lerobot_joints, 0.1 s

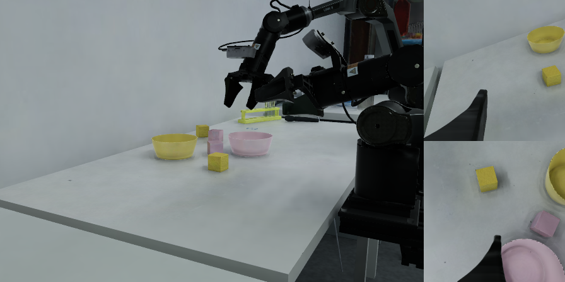R joints 38 116 -93 24 45 -47, 356 69 139, 16 50 -85, 95 -33 -1, 70. L joints -5 0 -1 4 22 13, 180 290 172, 96 -4 -28, -13 -94 -30, 100. Camera -63 967 245, 47 -86 -20, -88 -48 0
{"right_j1.pos": 38.5, "right_j2.pos": 115.8, "right_j3.pos": -93.5, "right_j4.pos": 24.0, "right_j5.pos": 45.2, "right_j6.pos": -47.3, "right_grip.pos": 70, "left_j1.pos": -5.0, "left_j2.pos": 0.2, "left_j3.pos": -0.8, "left_j4.pos": 3.5, "left_j5.pos": 22.0, "left_j6.pos": 13.1, "left_grip.pos": 100}

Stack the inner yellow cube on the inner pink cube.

{"right_j1.pos": 41.4, "right_j2.pos": 123.3, "right_j3.pos": -102.6, "right_j4.pos": 25.1, "right_j5.pos": 47.5, "right_j6.pos": -49.4, "right_grip.pos": 70, "left_j1.pos": -5.0, "left_j2.pos": 0.2, "left_j3.pos": -0.8, "left_j4.pos": 3.5, "left_j5.pos": 22.0, "left_j6.pos": 13.1, "left_grip.pos": 100}
